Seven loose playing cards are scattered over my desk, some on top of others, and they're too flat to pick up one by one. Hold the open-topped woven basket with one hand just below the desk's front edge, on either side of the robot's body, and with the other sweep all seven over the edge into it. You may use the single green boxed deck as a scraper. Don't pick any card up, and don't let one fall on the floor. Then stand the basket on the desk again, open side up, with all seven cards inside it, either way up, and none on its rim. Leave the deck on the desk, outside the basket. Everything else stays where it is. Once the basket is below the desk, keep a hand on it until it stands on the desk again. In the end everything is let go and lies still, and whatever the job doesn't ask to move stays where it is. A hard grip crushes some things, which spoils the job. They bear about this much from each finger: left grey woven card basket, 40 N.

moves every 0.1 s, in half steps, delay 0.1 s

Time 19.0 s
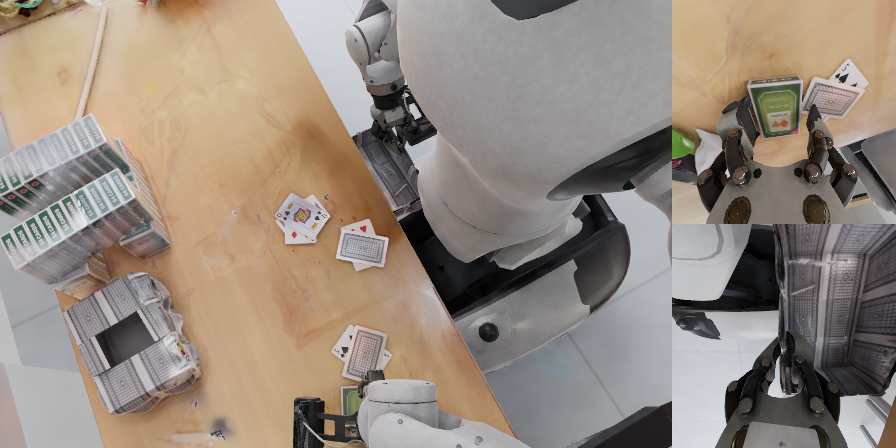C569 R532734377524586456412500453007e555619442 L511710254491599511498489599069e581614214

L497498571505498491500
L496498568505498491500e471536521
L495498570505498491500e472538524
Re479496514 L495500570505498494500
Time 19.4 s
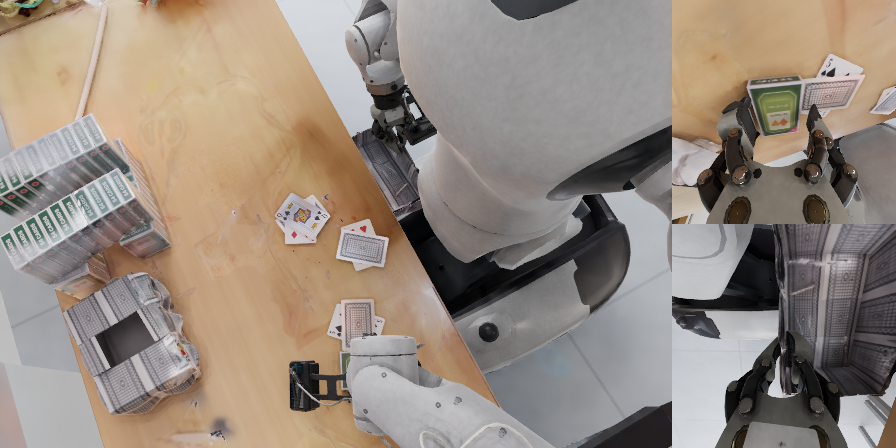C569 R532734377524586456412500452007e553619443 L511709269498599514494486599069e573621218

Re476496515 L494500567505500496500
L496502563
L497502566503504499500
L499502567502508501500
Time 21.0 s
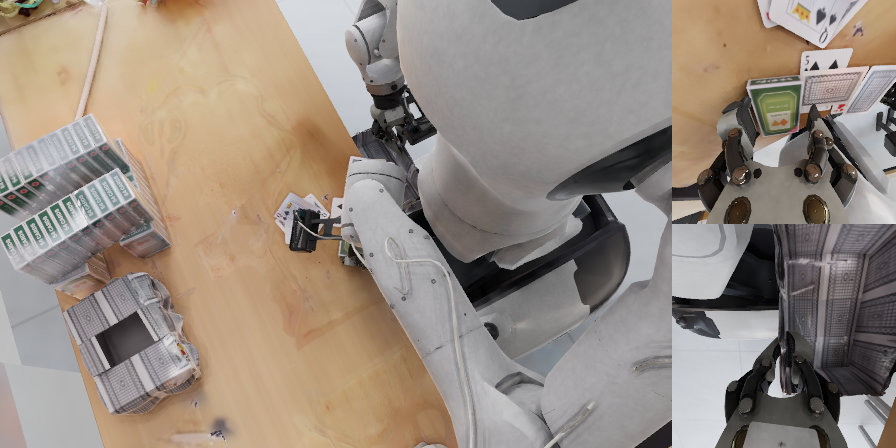C569 R532734377524587456412500452007e547618446 L511709323500599512514488598069e547639245

L508504563
L510504564498498499500
L514502568499492497500
Re485498508 L512502563500492496500
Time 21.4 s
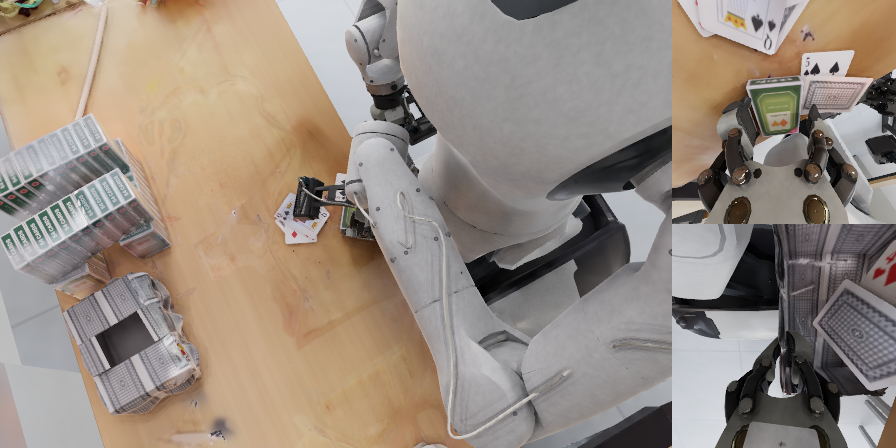C569 R532734377524586456412500452007e546618447 L512710334499599510514490599069e546644255

Re482496509 L511502553501494494500
L504502536499494497500
L501502523
L504502509496496498491
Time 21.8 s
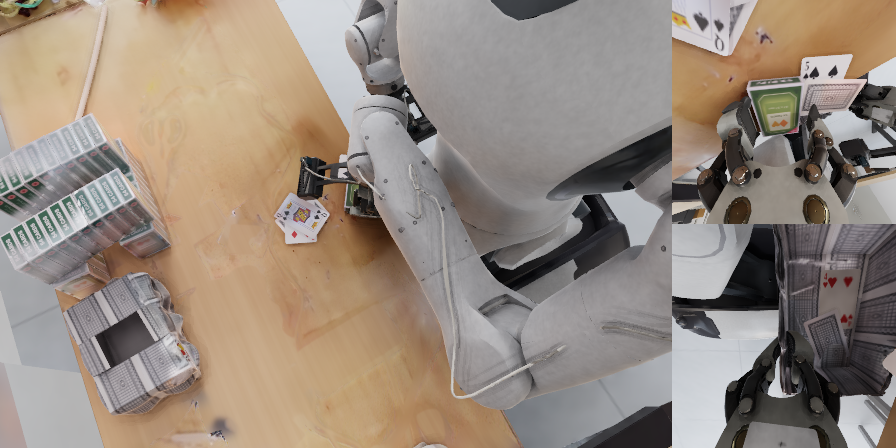C569 R532734377524587456412500452007e545618447 L513710344500599512510488599069e549648265

L501500498496498498491
L499500493496498500482
L497500492496498500482
L475488483496498500482
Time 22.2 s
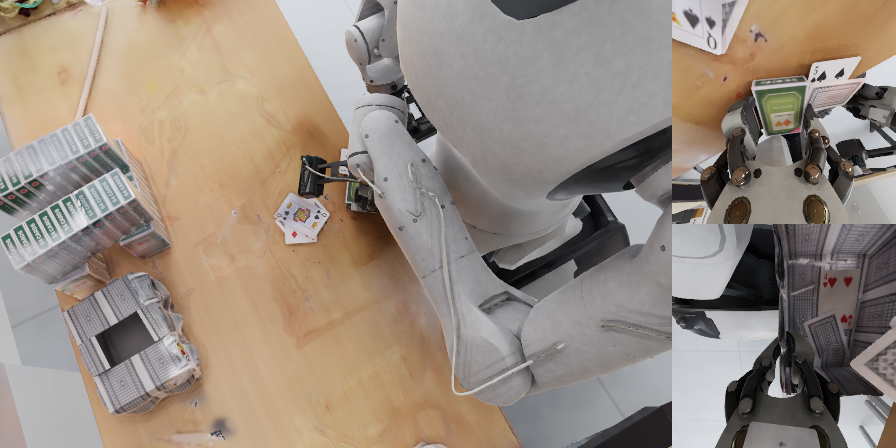C569 R532734377524586456412500452007e545618448 L514710344501599512510488599059e548648265

L451478472496498500491
L429478463495508504491
Re488498505 L428486465496520503491
Re486498506 L442492472497518501490
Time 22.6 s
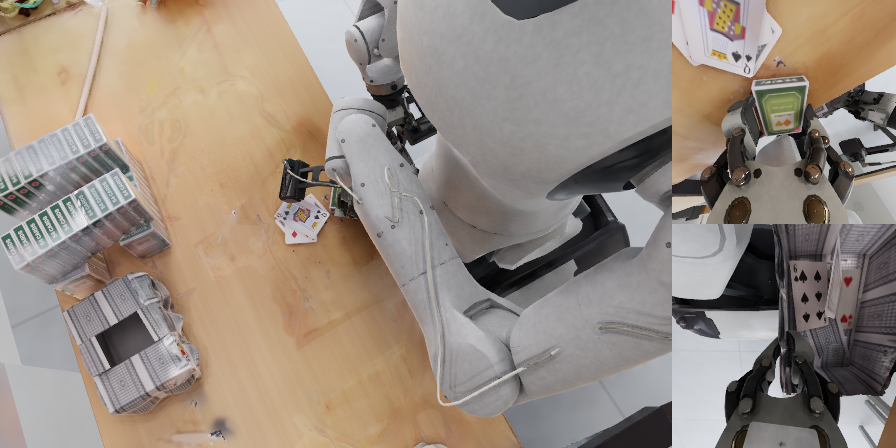C569 R532734377524586456412500453007e544618448 L505707339502599511515489598059e542644263

L441496471499520502490e455464488
L436498471499530502490e448458487
L440498469495522504490
L445498471497522501490
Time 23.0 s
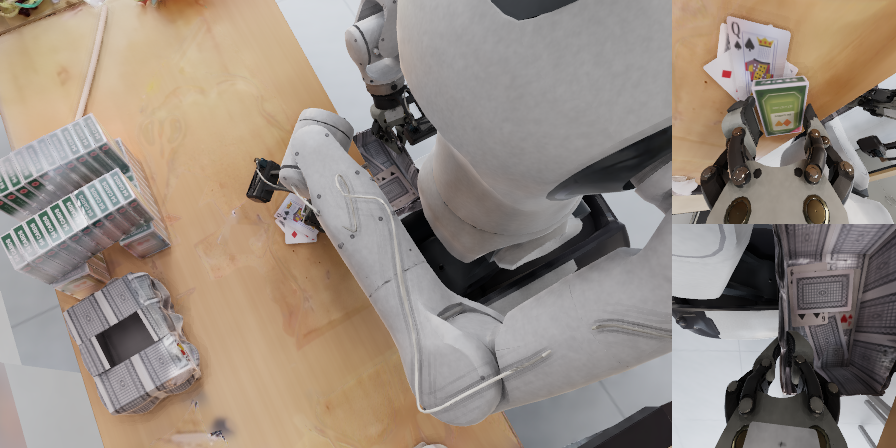C569 R532734377524587456412500452007e543617448 L492706333503599510533489594059e533637261

L439500470500530500490
L442498472499522502490e458456494
L444498473499522502490e455448495
L434498463496532503490
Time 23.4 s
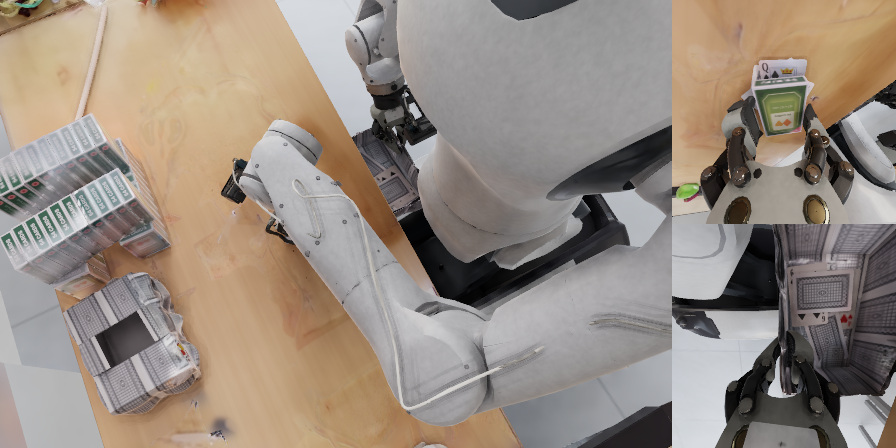C569 R532734377524586456412500452007e543617448 L483705329506599511552487585059e527631261

L443500466496522503490
L450498474496520503490
L451498477499524502490e468460513
L449498476499520502490e468458513
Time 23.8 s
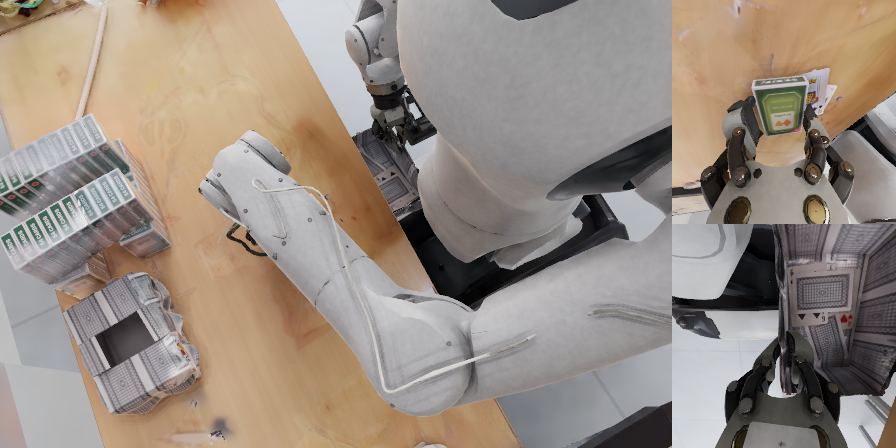C569 R532734377524587456412500452007e543617448 L472705325507599510566488574059e521625263

L462500473495514502490
L471500482497510501490
L475500487500510500490
L476498485499508502490
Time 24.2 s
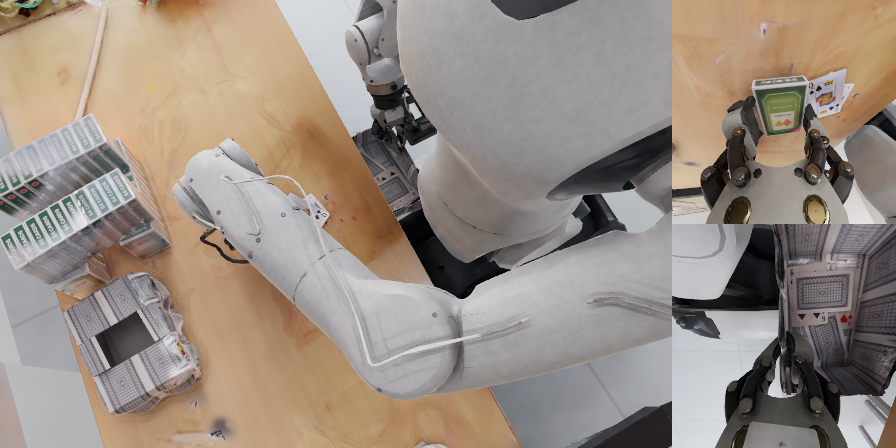C569 R532734377524587456412500452007e542617448 L466705321508599508573489567059e517619266

L480498490499508502490e485476508
Re489498503 L482500491499508502490e484474510
Re489498503 L481500485496506503490
L484500487497506501490
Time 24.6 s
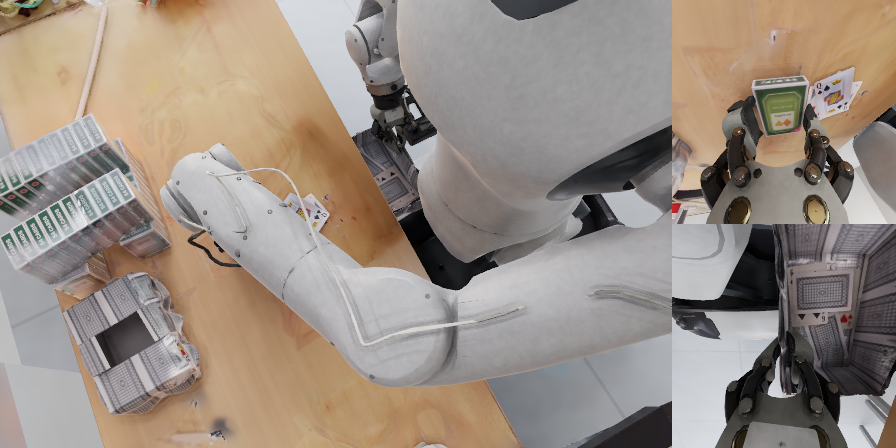C569 R532734377524586456412500452007e542617449 L463705319508599508577489563059e515617268

L484498492498506499490
L488498494
L494500495
L497500496
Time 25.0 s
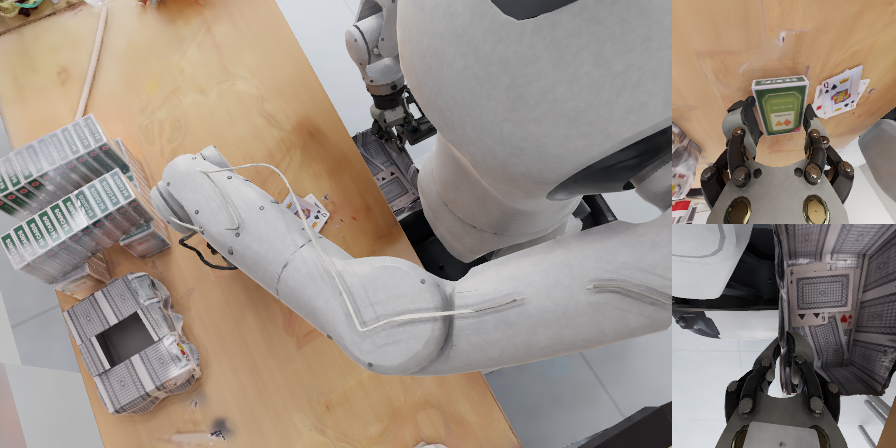C569 R532734377524587456412500452007e541617449 L461705319508599507578489561059e515616269

L497500496
L497500496
L497500496
hold
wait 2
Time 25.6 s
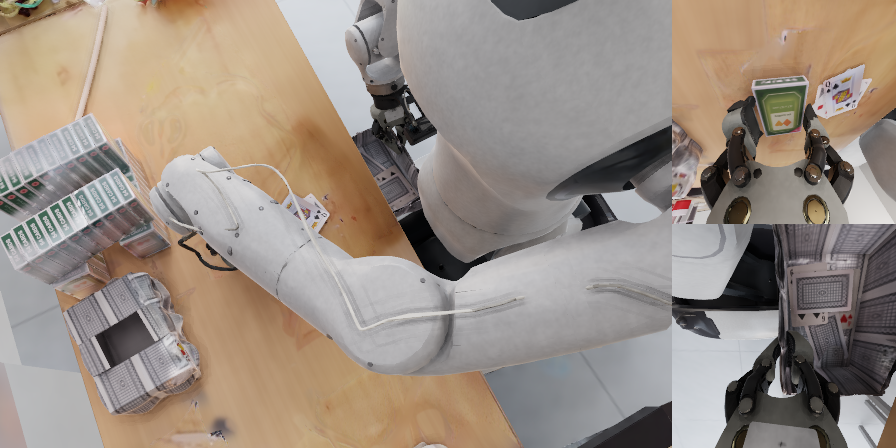C569 R532734377524587456412500452007e541617449 L461705318508599507578489561059e515616270

hold
L500510500500502500490
L501520498
L503522499500502500490
L504520500
L504514502500502500514
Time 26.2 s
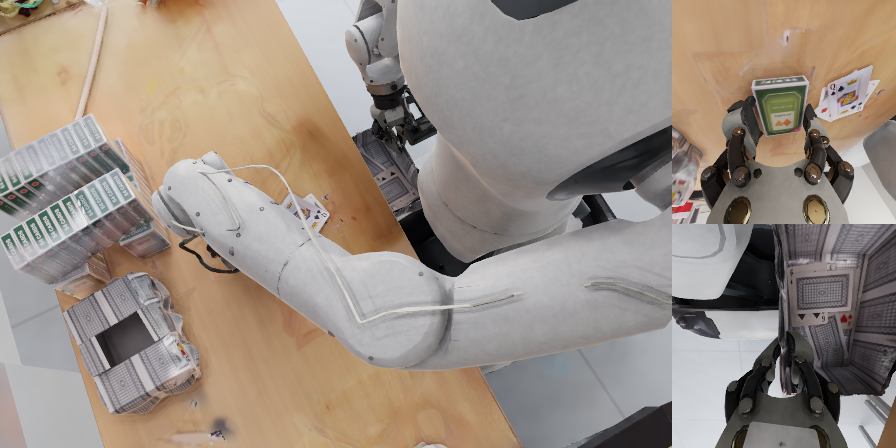C569 R532734377524587456412500452007e541617449 L461708318508599507579490560059e515616271

L506508501500502500510
L514506507500500500507
L523506512
L533506519
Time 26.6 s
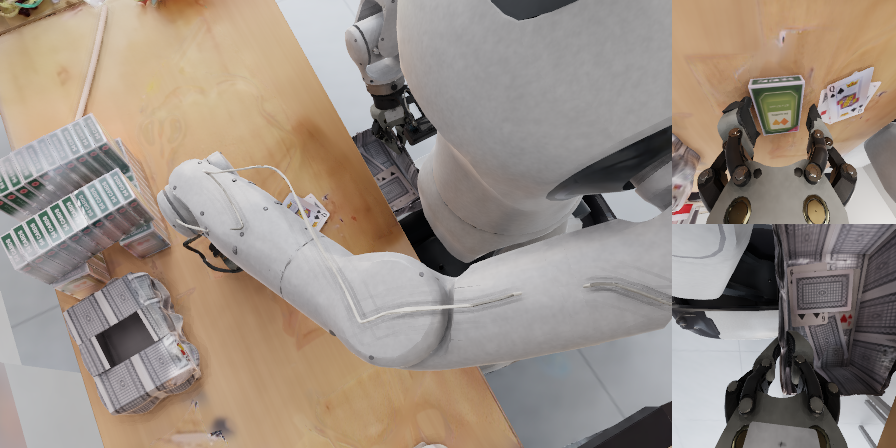C569 R532734377524587456412500452007e541617449 L462709319508599507579490560068e515617270

L539504525500504500500
L550504533
L556502536
L557502539501504498500e502502492
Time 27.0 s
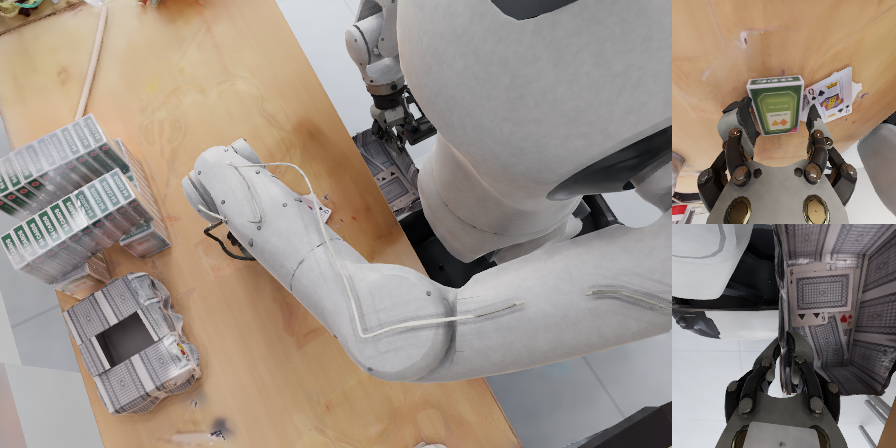C569 R532734377524587456412500452007e541617449 L471709325507600506580490559068e517619268

L557502539e500500496
L556502536500500500500
L555502538501496498500
L557502539501494498500
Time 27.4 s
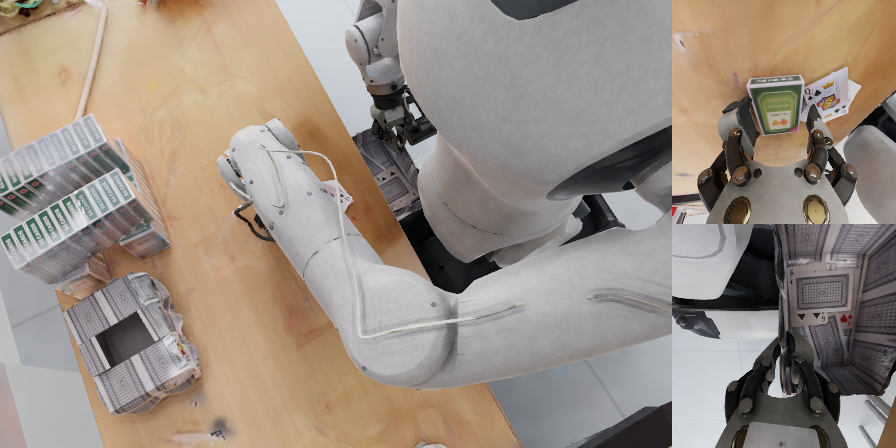C569 R532734377524587456412500452007e541617449 L480710332507600507580490559068e517620267

L556502540500494500500
L557502543501496498500
L557502543501494498500
L556500545501492498500
